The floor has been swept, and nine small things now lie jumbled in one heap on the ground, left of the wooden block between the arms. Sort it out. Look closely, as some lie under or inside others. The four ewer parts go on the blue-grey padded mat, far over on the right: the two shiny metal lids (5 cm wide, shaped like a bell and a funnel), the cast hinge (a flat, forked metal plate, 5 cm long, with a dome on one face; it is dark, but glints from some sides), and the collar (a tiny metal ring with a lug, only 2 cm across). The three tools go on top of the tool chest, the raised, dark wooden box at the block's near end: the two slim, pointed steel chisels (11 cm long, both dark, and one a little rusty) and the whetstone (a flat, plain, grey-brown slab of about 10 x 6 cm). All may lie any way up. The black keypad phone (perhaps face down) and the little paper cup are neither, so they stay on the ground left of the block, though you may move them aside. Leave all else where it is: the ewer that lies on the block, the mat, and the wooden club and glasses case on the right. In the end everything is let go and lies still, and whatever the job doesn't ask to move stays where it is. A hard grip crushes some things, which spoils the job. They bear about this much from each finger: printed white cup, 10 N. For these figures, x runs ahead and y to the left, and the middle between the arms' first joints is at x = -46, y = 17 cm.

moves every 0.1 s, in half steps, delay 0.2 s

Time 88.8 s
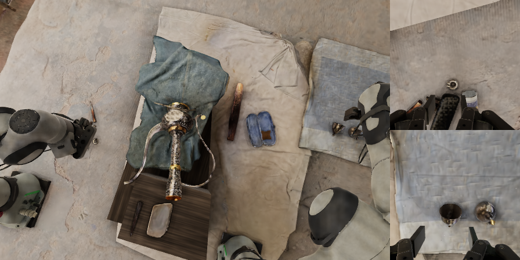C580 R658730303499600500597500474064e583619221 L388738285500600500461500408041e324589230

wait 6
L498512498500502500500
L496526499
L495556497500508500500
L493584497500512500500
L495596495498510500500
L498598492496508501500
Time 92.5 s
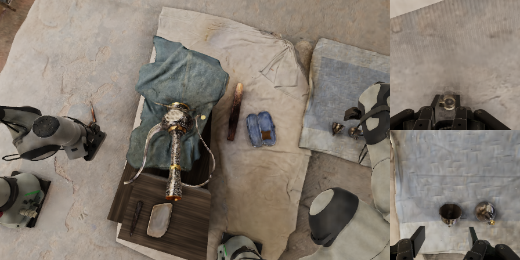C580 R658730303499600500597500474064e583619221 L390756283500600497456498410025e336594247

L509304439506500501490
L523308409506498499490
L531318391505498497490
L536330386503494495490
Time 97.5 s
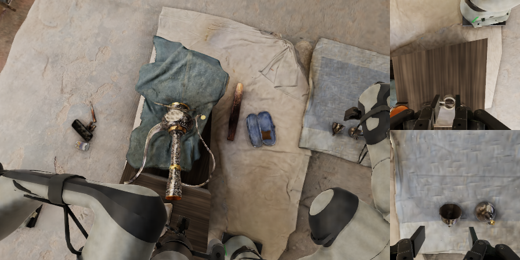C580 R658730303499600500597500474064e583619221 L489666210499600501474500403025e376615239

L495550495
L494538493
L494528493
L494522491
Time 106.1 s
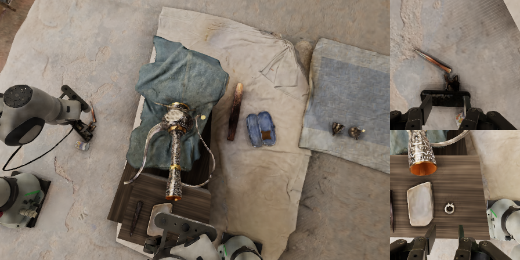C580 R489658208500600499597500474035e529625103 L380738301500600500575500434050e328590234

R499512504 L502516500
R499526506 L502530500
R500556510 L502560500
R499580515 L502588500500502500500
R499588515 L502600500
R500584510 L508604498493498497500
R501568506504496499500 L512590497491496496500
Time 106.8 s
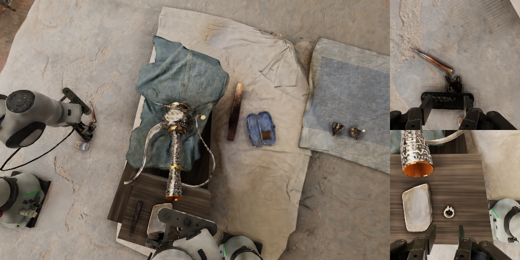C580 R489666210499600498596500472035e528626102 L378744301498600503573504432050e329591240

R498554502506494499500 L513576501493496497500
R498542500506494501500 L512560508495496497500
R496534501504492501500 L514550509496494499500
R496528501504492499500 L516540507498496498500
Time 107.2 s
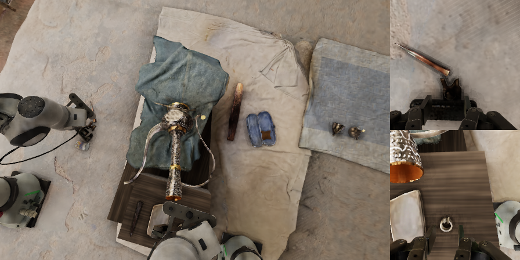C580 R490675211500600499596500471035e528629101 L378754300499600501573502432050e331593253

R496522501504492499500 L515536505
R494518501502492500500 L515532503
R494516499502492500500 L513530503
R494512499502492500500 L511526504496496499500
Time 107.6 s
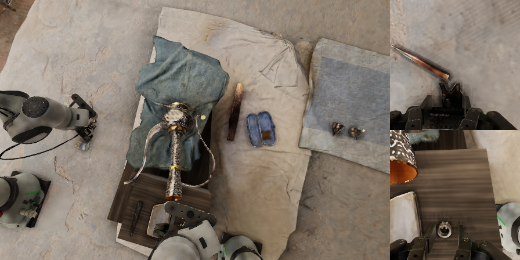C580 R490679211500600499596500471035e528630100 L378757300499600501573501432050e332595258

R494508499502492500500 L509524504496496499500
R492506500504492499500 L509522504
R492506500504492499500 L507522505
R494506499502494500500 L507522505
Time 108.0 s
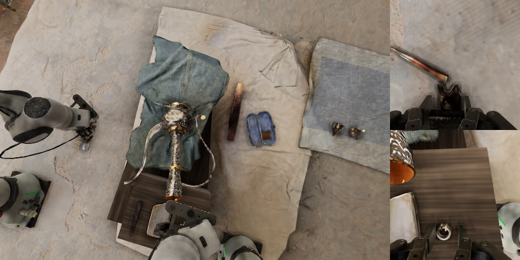C580 R490680211500600499596500471035e528630100 L379758300499600501573501432050e333596260

R498504498 L507520505
R500502500500498500464 L505516503498496498460
R500502500500498502464 L504510501500498498460
R500502500500500500467 L500504502500498500460
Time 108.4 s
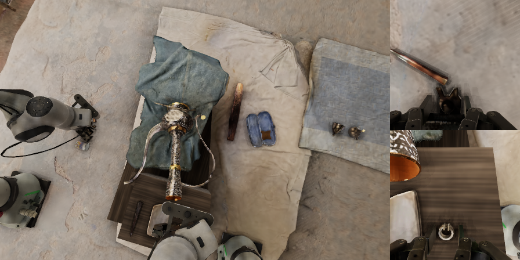C580 R489680210500600500597500474033e529631099 L380760300500600500574500433050e333597262

R502498500498500500477 L498496500502500500464
R502486500498500500477 L498494498502500500464
R502474500498500500477 L498494498502500500464
R502446500 L507488505
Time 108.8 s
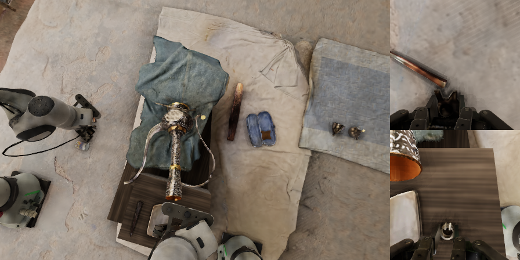C580 R489680211500600501597500474022e529631099 L380761301500600499574500433036e334598264

R502418500 L517480511
R523382501 L526466517
R546354506497502495490 L535452521
R604378524495504495490 L525418513
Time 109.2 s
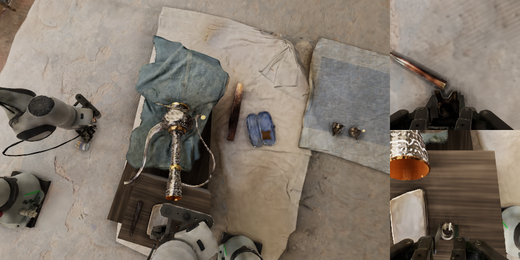C580 R488673210498600502597503475022e530630099 L382760302501600500574500433036e334598263

R648412539493504495490 L510388508
R683450550489504494490 L500346484501502504490
R696474551487504495490 L494314462506500507490
R698494555487504495490 L501306422508496507490
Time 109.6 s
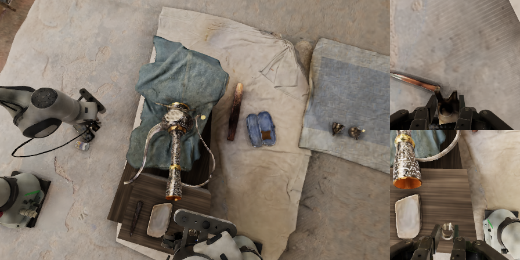C580 R504658214498600506597503476022e530628101 L389751304503600496576495435036e332595254

R697504559489504496490 L513312391511494506490
R691524575491504496490 L524324368511492504490
R686540584491504496490 L526338357511492502490
R674562595489504494490 L526348357508488500490
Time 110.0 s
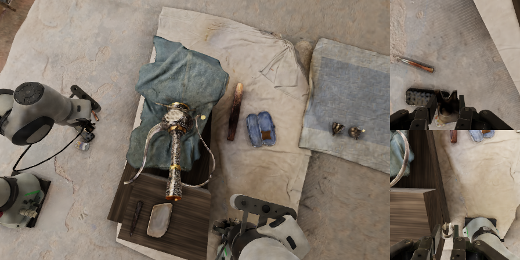C580 R532658222498600505597503476022e530622105 L394725292500600496578498438036e327591226

R666580603489504494490 L530352358506486499490
R657594609487504495490 L537352361503484497490
R653602610487504495490 L543352361503484495490
R651608610487502495490 L547354359501486496490
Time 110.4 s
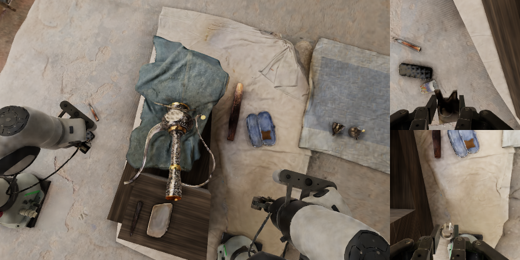C580 R553667236498600506597504475022e531611116 L400704273498600499582501443036e316594202

R651610610487502495490 L548356356501486496490
R651612610485502495490 L550358354499488496490
R654610612485502495490 L552360353499488496490
R656608615485502495490 L570370353497486497490
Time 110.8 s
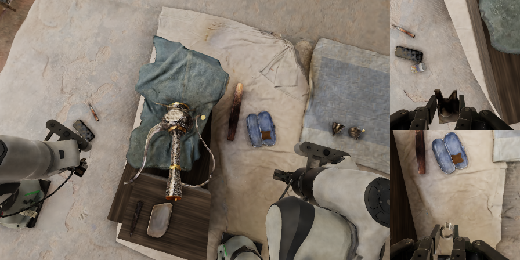C580 R571683252498600507597504475022e536598135 L408683255498600501586502450036e309599192

R659610617487502495490 L587382356497486497490
R661616618487500495490 L618410367495486497490
R661620616485500495490 L644436380493488497490
R659624617485500495490 L670468399488488501490
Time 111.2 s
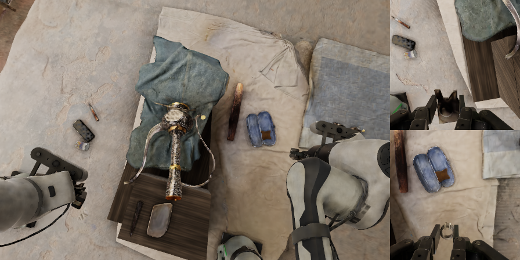C580 R590697267498600507596504474022e545590160 L420664236500600505591502458036e311600191

R657626619487500497490 L684488414484490503490
R654630622487500499490 L673500437487492505490e653466628
R614600590490500500490 L640490449484496501490e625478614
R612604590490500500490 L618480451485496499490
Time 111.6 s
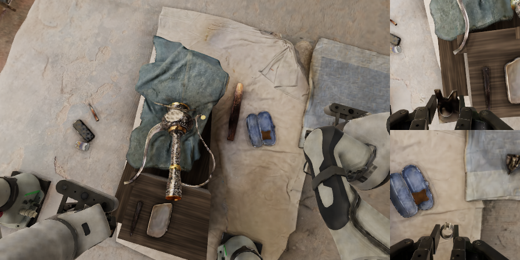C580 R609712283500600504597501474022e556592185 L445663224500600507594503465036e326597198

R577576563492500500490 L597482456489498498490
R590584574494500501490 L610490449496496501490
R569568554 L582506455
R591588570 L609524445502494508490
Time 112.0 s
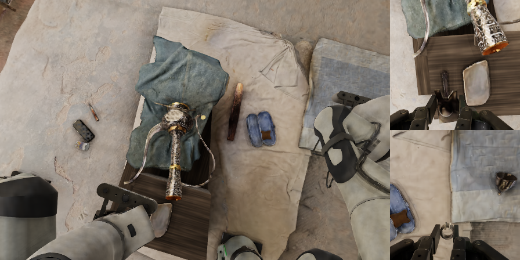C580 R621722293500600502597500474022e564599203 L463658221504600499595496469036e343596209

R598600575494500501490 L623540446506494511490
R606610581492500502490 L639548445508492510490
R589604568492500502490 L619556455511496512490
R567594555491500504490 L594558463509500512490
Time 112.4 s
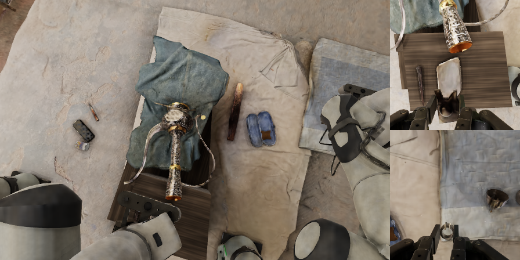C580 R633728303501600504597500474022e570607213 L478655215505600496596494474036e358605207

R540572532491500504490 L557550469506502511490
R520550516493500506490 L528536471502504508490
R510536506493500506490 L510528473497504507490
R503532497493500506490 L500524471495506507490
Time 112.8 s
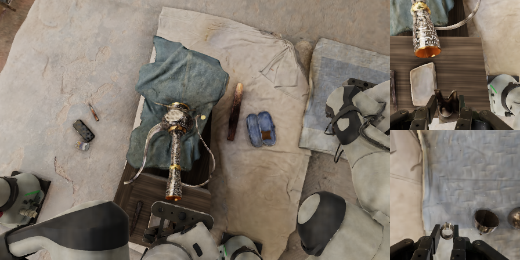C580 R640736310502600503597499474022e575615221 L490659214503600502597498476036e373616207

R503532493493500506490 L496526472493504508490
R502536491491500506490 L496530474493504508490
R505534495493500506490 L502530481495504507490
R508526500 L504526489
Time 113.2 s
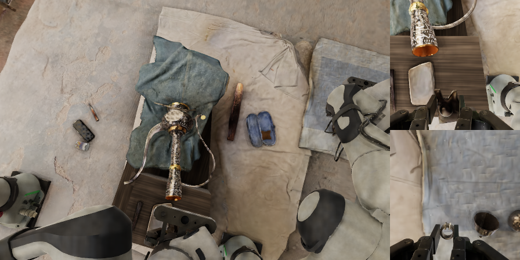C580 R640737310501600502597500474022e576617222 L489659212502600501597499476036e375618207

R507516505 L505516497
R503506503 L504506499
L500496500
R496492499 L498490500
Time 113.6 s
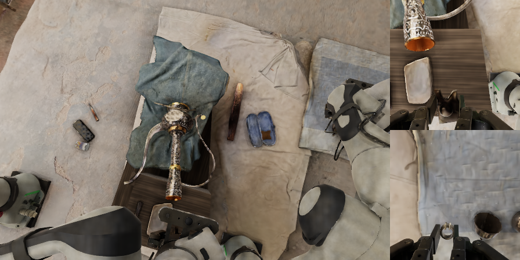C580 R641741310499600500597501474022e578619224 L490663210499600501597501475036e377620207

R497492497 L496492501
R497494495 L496494501
R497494495 L496498501
R497496495 L496498501
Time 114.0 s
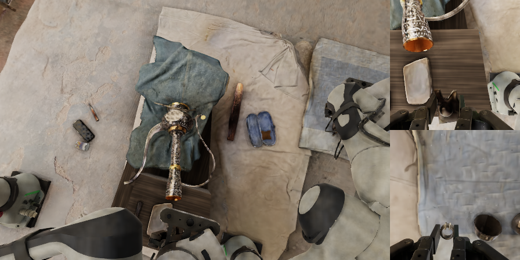C580 R642741310499600500597501474022e578620224 L490662210499600501597501474036e377621207

R497496495 L496498501
R497496495 L496498499
R497496495 L496498499
R497498495 L496498499
R497500495 L496500499
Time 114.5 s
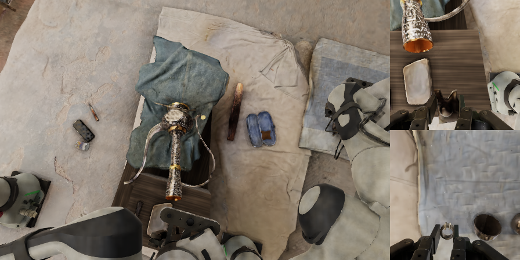C580 R641740310499600500597501474022e578620224 L490662211500600501597501474036e377621207

R497502495
R497502497 L498502498
L498502498
hold
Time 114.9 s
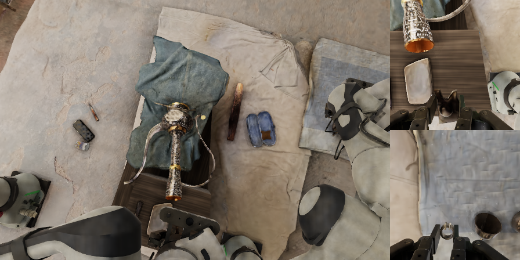C580 R641740309499600500597501474022e578619224 L490662211499600500597501474036e377621207

hold
hold
hold
hold
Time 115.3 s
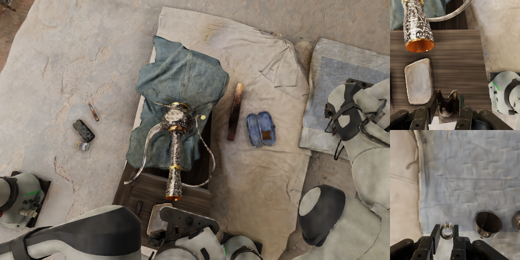C580 R641740309499600500597501474022e578619223 L490662211499600500597501474036e377620207

hold
hold
hold
hold
hold
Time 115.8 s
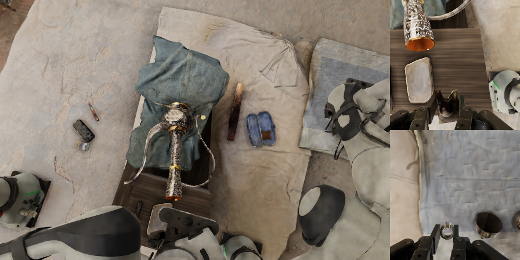C580 R641740310499600500597501474022e578619223 L490662210499600500597501474036e377620207

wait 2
R502516500 L502512502
R502530500 L502524502
R502552502 L502544502
R503570503 L500558502
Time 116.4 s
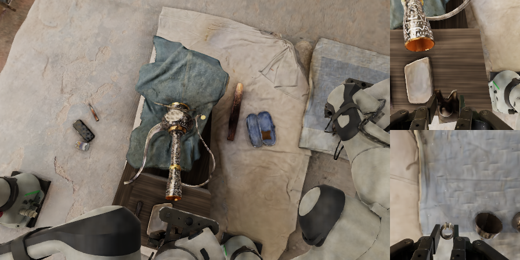C580 R641741309499600500597501474022e578620224 L490663210499600500597501474036e376620206

R503574505 L498560502
R504570509 L495556503
R503556512 L495544505
R503544512 L495534505
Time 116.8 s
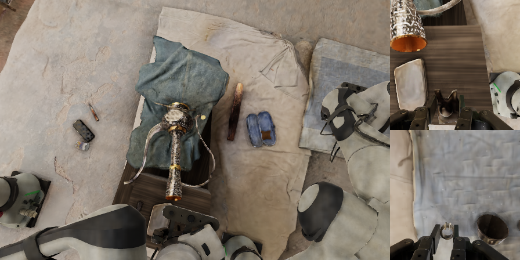C580 R641749308500600499597500474022e579622225 L491672210499600500597500474036e375620204

R501532514 L495524505
R501528516 L497518505
R501524516 L497514503
R501522516 L498512502
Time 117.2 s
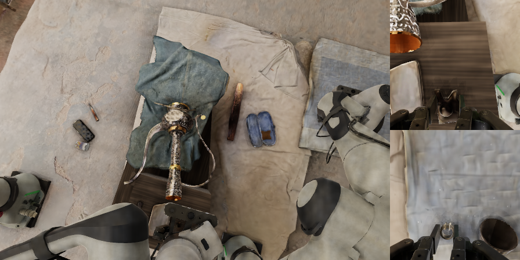C580 R641754308500600499596500474022e580624227 L490677210499600500597501474036e374620201

R503518516 L498508502
R503516516 L498506502
R503514516 L500504502
R503512516
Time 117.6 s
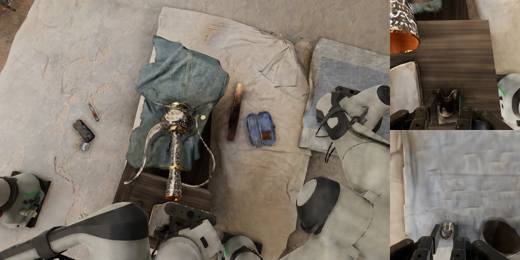C580 R641755308500600499596500474022e580625227 L490679210499600499597501474036e373620201

R503512516502500502515
R503512516502500502515
R505510511500500502515 L500498502502500498514
R506506507500500500507 L500500502502500498513
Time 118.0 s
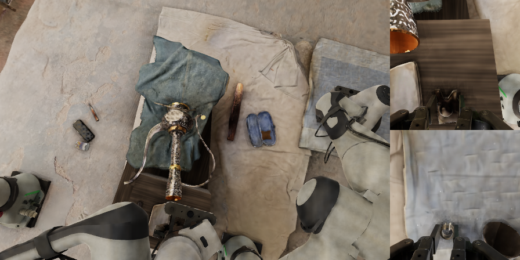C580 R640756309500600500596500474030e580626228 L490679210499600499597501474036e373620201

R505490503 L498500502502500500513
R502476500 L498500502502500500509
R499446496 L498488502
R496422493 L499478504
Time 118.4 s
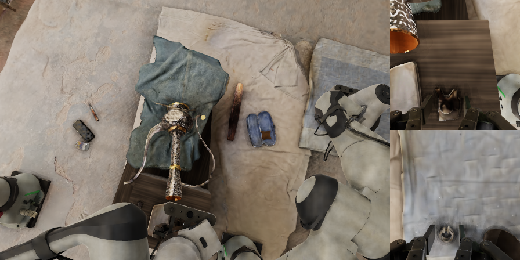C580 R642757311500600501596500474037e580627228 L490679210500600500597500474049e373619200

R478380476 L498450502
R465348461 L498426502
R430344423 L475396508503498503500
R395354388 L453378519503494503500
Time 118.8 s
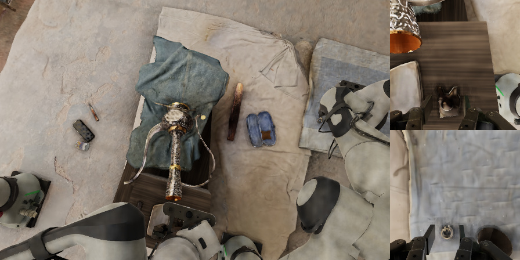C580 R642746313500600502596501474037e578622225 L490675210501600499597499474048e371618201

R367374359494500499500 L411404532503486503500
R388416373491500498500 L414442527502484502500
R386422365491502496500 L375478526501480504500e376420476
R388422363493502495500 L351504523498478502500e347412485
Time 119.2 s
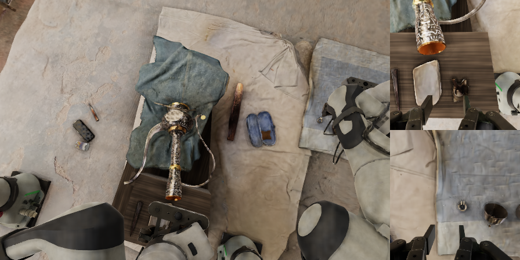C580 R629726304497600503597503475037e571607213 L482658215501600501597499476048e365612202

R416442388493504495500 L379516517498482502500
R406430379495504495500 L374518513497482503500
R431450402494504493500 L404520509497486503500
R414438390492504493500 L394512519498482500500
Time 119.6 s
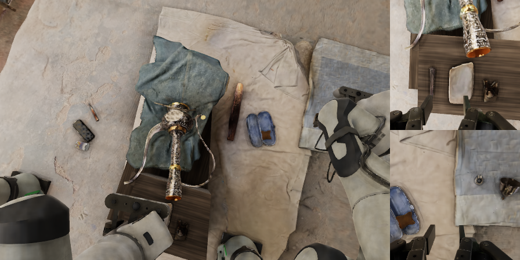C580 R616716292497600503597504476037e562597199 L463657219500600501599500483048e348602200

R435454410492504493500 L419504514500484500500
R415438394495504495500 L393498524502482500500
R398424379495504495500 L369496537506478499500
R379410361495504495500 L343496551507474496500
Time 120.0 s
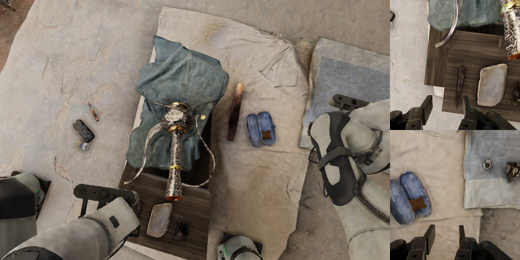C580 R607709284497600502597503475037e555592185 L448660222498600497599502488048e332596201

R367398351496502493500 L337508571511470494500
R364396346498502492500 L340518580514470491500
R367398343498504490510 L362544598516470490500
R371404342498504490510 L382568608514470491500
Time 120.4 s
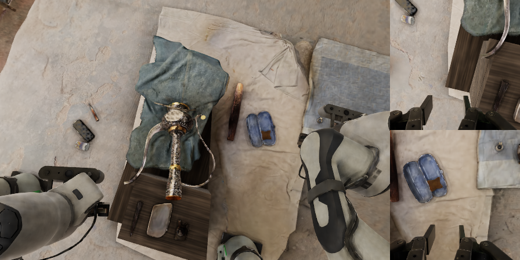C580 R589695270496600501597504476037e546590165 L425664232495600494600505500048e319597196

R376410345500504490509 L412588620512472489478
R379414351500506492500 L431600626510474490478
R378418355503506493500 L443602633508474492479
R375420360503508495500 L450598634508474492493
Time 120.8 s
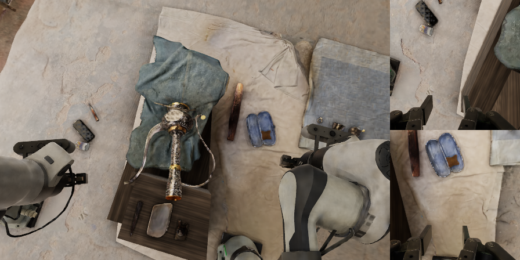C580 R570678251498600499597502477047e536596139 L408679249496600497599504513033e313601187

R368426367503508495500 L456594635507474492500
R366434374503508495500 L462596633507474492500
R356450384503508497500 L468598632505474495500
R350460396503508497500 L470602634503476495500
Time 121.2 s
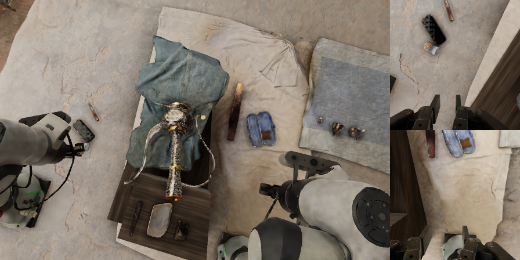C580 R549664234499600499597501477047e531608119 L397697270498600499597502525026e318600189

R345474409502508498500 L472602635501476496500e579454624
R341486418501508496500 L473602639501476496500e573452656
R340496427499510496500 L474602643499476496500
R342500433499510496500 L475604647499478496500
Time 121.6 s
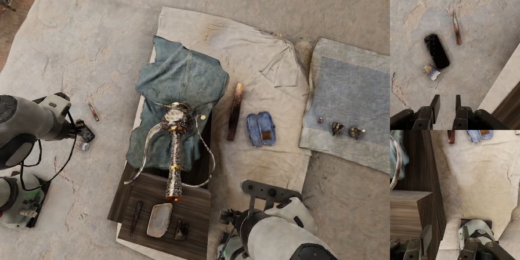C580 R526658223498600500598502478047e530618108 L390714287498600500593501536026e327596200

R362502440499512496500 L483592635499478496500
R382500448500512498500 L495580624499478494500
R421498458500512498500 L514550599500480492500
R452498468500512498500 L524526583500482492500
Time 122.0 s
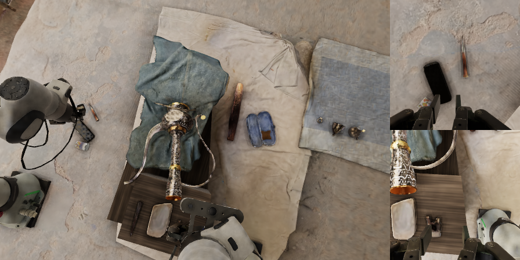C580 R496657214499600500598501479047e529622105 L378734306496600500590503544026e332591229

R483500477500512498500 L530500563503486493500
R500502484498512500500 L528480551507490496500
R511502485498512500500 L524470544510492498500
R515504486498512500500 L516464544512492499500
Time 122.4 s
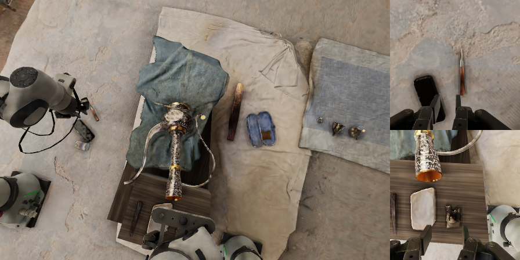C580 R488657212500600501598500479047e528623105 L379742311500600495588502548026e329592249

R515504486498512500500 L513464542513492501500
R515504486498512500500 L511466543511492502500
R514502489498510500500 L508468535511494502500
R512502491500506500500 L499476525507496503500
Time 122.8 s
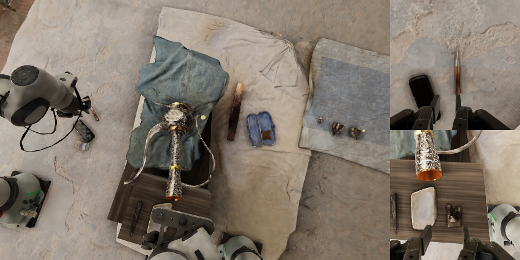C580 R489657211500600500597500477047e528623105 L382740313501600497587501549026e328592250

R511504494 L490486512
R510504498 L488492503
R510506498 L491498498
R508504500 L495500497
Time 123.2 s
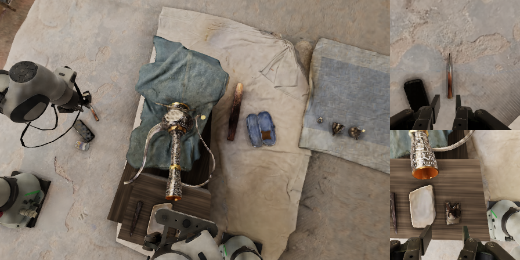C580 R489657210499600499597501474047e529623105 L382737317501600500586499551026e329592249

R509502502 L497502497
R507500503 L499504496
R505500505 L499504496
R503500505 L500504498
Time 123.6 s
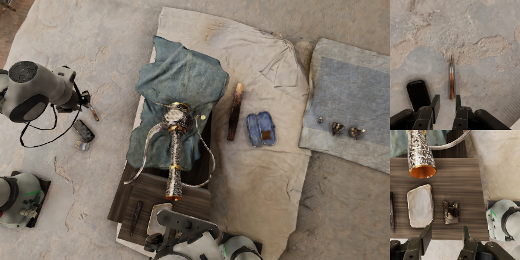C580 R490657209499600500596501474047e529624104 L382737317500600500586500551026e329592248

R503500505
R501500506
R501500506
R499500504
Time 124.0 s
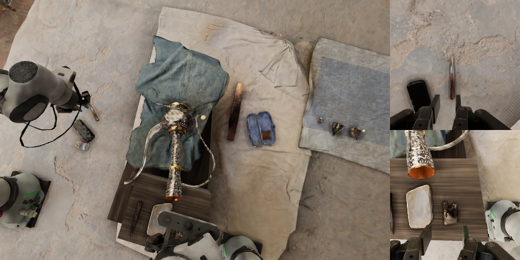C580 R490657209500600500596500474047e529624104 L381737316499600500586500550026e329592248

R499500504
R499500504
R499500504
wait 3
R500514500 L502516500
R500530500 L504530499
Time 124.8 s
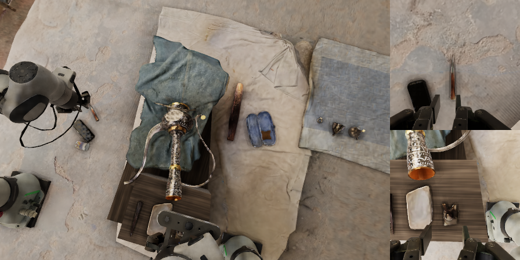C580 R490657210500600501597500474047e529624104 L381737316499600500586501550026e329592248

R500558498 L508560498
R497582495 L513588495495498495500
R494588491 L521598491492498492500
R491584488 L524600489488498490500
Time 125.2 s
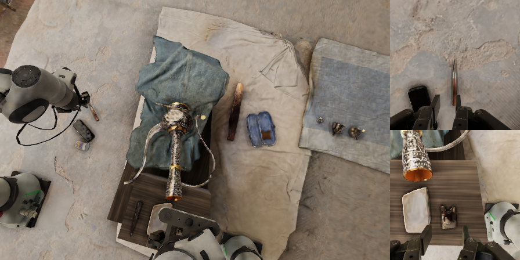C580 R491663211502600500597498474047e529625103 L379741318496600505587501550026e327593254

R487568487502500508500 L525586490488498492500
R487554488504502509500 L524568499492498493500
R486540491504502509500 L521550504495500495500
R484532491504502509500 L518538506
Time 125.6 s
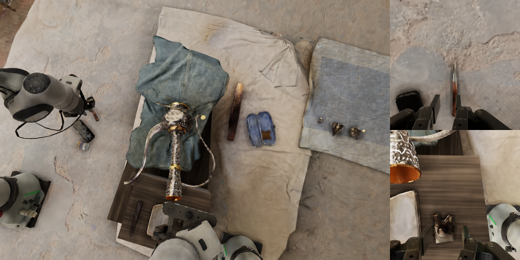C580 R492674211504600498597496474047e530626102 L380754316499600501586500550026e325598268

R484524491504500509500 L513528505
R482520492504500507500 L511524506
R482516492502500508500 L511520504
R481516490502500508500 L511520504
